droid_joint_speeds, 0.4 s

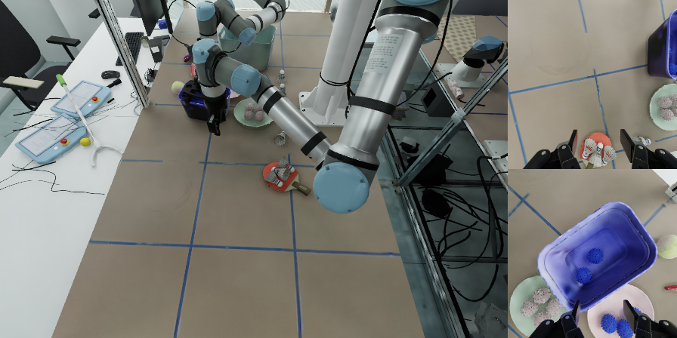R joints 42 -26 71 -99 118 15, 586 1 200, 0 0 -100, 68 -73 0, 71. L joints -67 -106 -117 -72 -136 -21, 501 444 297, -2 -7 -100, -22 -97 7, 69. Camera 369 1119 988, 0 -58 -82, -100 -2 1

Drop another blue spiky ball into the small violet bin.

[0.00, 0.01, -0.01, 0.00, 0.00, 0.00, 0.20, 0.00, 0.00, 0.00, 0.00, 0.00, 0.00, 0.20]
